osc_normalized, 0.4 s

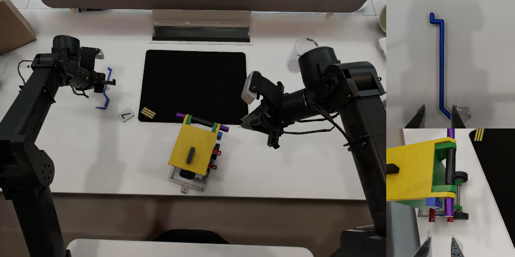R 363 -123 223, -2 69 -72, 93 -25 -27, 17. L 552 318 42, 34 -10 -93, -12 -99 6, 20. Camera 143 -4 756, 35 1 -94, 4 -100 0

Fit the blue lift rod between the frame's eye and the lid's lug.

[0.000, 0.000, 0.000, 0.000, 0.000, 0.000, 0.61, 0.023, 0.002, -0.081, 0.000, 0.000, 0.000, 0.52]
